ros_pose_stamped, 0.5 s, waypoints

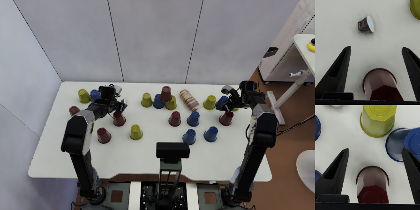R 438 -314 91, 43 40 -81, 66 -75 -2, 71. L 433 247 85, 63 -22 -74, -34 -94 -1, 71. Camera -149 50 962, 55 -1 -83, 1 -100 2
right_pose: {position: {x: 0.4378, y: -0.3144, z: 0.0914}, orientation: {x: -0.892, y: -0.332, z: -0.285, w: 0.116}}
right_gripper: {position: 0.0715}
left_pose: {position: {x: 0.4329, y: 0.2470, z: 0.0854}, orientation: {x: 0.920, y: -0.161, z: 0.353, w: 0.058}}
left_gripper: {position: 0.0712}

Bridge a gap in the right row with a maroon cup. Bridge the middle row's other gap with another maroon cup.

right_pose: {position: {x: 0.3882, y: -0.3557, z: 0.0946}, orientation: {x: -0.921, y: -0.236, z: -0.303, w: 0.074}}
right_gripper: {position: 0.0723}
left_pose: {position: {x: 0.3716, y: 0.2539, z: 0.0968}, orientation: {x: 0.885, y: -0.151, z: 0.433, w: 0.079}}
left_gripper: {position: 0.0716}
